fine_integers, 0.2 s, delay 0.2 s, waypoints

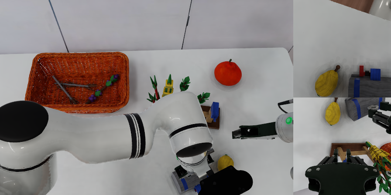R 358 -238 143, 27 34 -90, -7 94 33, 17. L 290 -129 88, 8 -19 -98, -37 90 -21, 32. Camera 110 -6 764, 50 -1 -87, -2 -100 0
35788,-23827,14294,-298,28165,4952,1700,29029,-12897,8795,-5991,30248,-3190,3245

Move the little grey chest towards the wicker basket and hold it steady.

35796,-23844,14277,-337,28165,4960,1688,29038,-13081,7454,-5928,30244,-3225,3302
